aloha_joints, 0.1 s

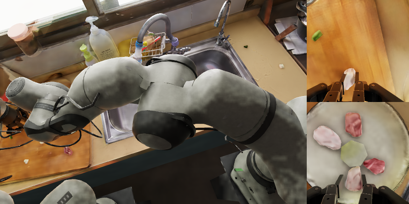R joints 53 59 9 -63 -9 123 41, 402 363 42, 2 1 -100, 35 -94 0, 36. L joints 36 27 -5 -123 5 149 -40, 483 587 30, 0 -1 -100, 92 -39 0, 19. Camera -4 -2 807, 46 -2 -89, -28 -95 -12
[0.628, 0.472, -0.086, -2.147, 0.081, 2.596, -0.700, 0.21, 0.930, 1.028, 0.157, -1.102, -0.163, 2.140, 0.717, 0.41]

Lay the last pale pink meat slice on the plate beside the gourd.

[0.628, 0.475, -0.087, -2.145, 0.082, 2.597, -0.702, 0.01, 0.923, 0.978, 0.159, -1.142, -0.160, 2.128, 0.717, 0.41]
